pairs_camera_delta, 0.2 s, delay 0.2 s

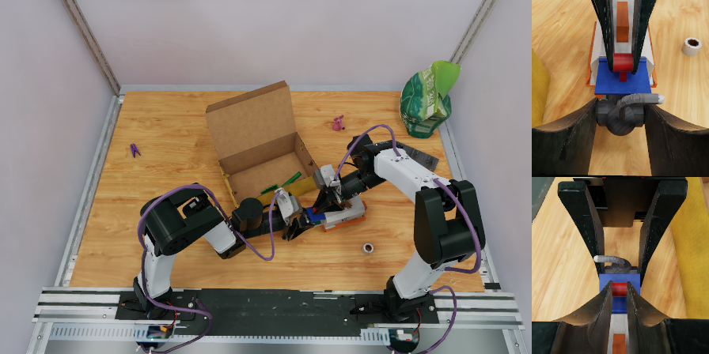R 135 86 932, -83 47 30, -30 -82 48, 16. L 117 114 971, 95 -20 24, 29 82 -49, 43. Camera 956, -1 -50 -87

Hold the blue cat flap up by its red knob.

R: position x=+0 y=+0 z=+0 grip=-3 | L: position x=+4 y=+3 z=+7 rotation rx=-1.1 ry=-1.4 rz=+0.8 grip=-43
